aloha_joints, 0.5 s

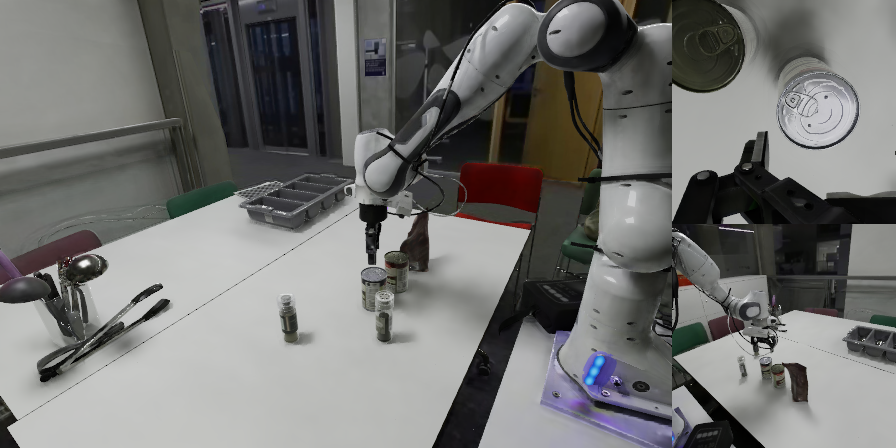R joints -4 11 3 -130 0 141 -25, 533 -4 163, 0 1 -100, -42 91 1, 87. Camera 82 752 654, 55 -73 -40, -81 -59 -5
[-0.063, 0.186, 0.053, -2.272, 0.008, 2.462, -0.441, 0.99]

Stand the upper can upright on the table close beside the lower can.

done
